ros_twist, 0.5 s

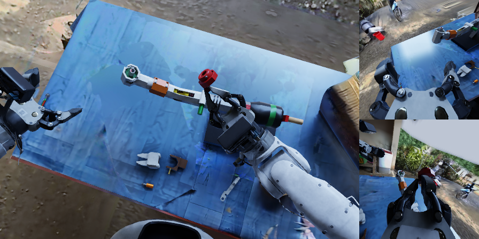R 490 -33 286, 55 79 29, 70 -62 36, 7. L 452 306 238, 84 -44 -32, -50 -86 -13, 120. Camera 232 -15 857, 30 5 -95, 17 -98 0

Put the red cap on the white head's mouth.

right_twist: {linear: {x: -0.038, y: 0.158, z: -0.033}, angular: {x: -0.92, y: -1.10, z: 0.58}}
right_gripper: {position: 0.000}
left_twist: {linear: {x: 0.000, y: 0.000, z: 0.000}, angular: {x: 0.00, y: 0.00, z: 0.00}}
left_gripper: {position: 0.120}
